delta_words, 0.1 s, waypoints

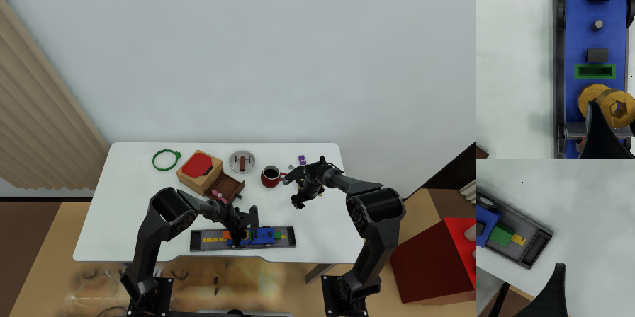R 242 898 422, 1 100 2, 81 -2 59, 74. L 11 978 325, 34 94 0, 3 -1 -100, 26. Camera 1065, -1 82 57, 100 1 0

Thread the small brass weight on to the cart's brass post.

R down 1 tipaway 0 open 1 L left 4 down 4 away 3 tipaway 0 close 26
